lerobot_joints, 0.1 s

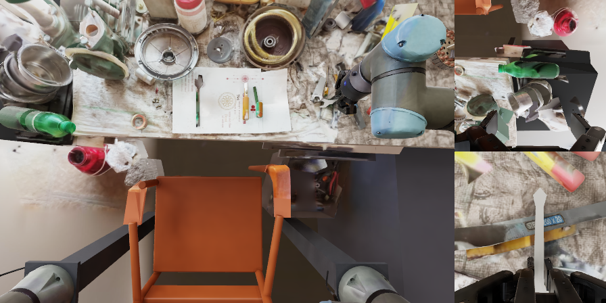R joints 87 -63 106 -135 -98 -98, 589 -414 17, 1 -14 -99, -100 -9 0, 14. L joints 73 -126 113 -103 -82 -14, 371 538 410, 46 1 -89, 1 100 2, 87. Camera 374 -61 625, 8 0 -100, 0 -100 0
{"right_j1.pos": 86.8, "right_j2.pos": -63.0, "right_j3.pos": 106.0, "right_j4.pos": -134.9, "right_j5.pos": -98.1, "right_j6.pos": -97.9, "right_grip.pos": 16, "left_j1.pos": 72.6, "left_j2.pos": -126.4, "left_j3.pos": 112.8, "left_j4.pos": -102.8, "left_j5.pos": -82.0, "left_j6.pos": -13.9, "left_grip.pos": 100}

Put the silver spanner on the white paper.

{"right_j1.pos": 86.4, "right_j2.pos": -66.1, "right_j3.pos": 107.4, "right_j4.pos": -133.5, "right_j5.pos": -98.0, "right_j6.pos": -98.3, "right_grip.pos": 0, "left_j1.pos": 72.6, "left_j2.pos": -126.4, "left_j3.pos": 112.8, "left_j4.pos": -102.8, "left_j5.pos": -82.0, "left_j6.pos": -13.9, "left_grip.pos": 100}
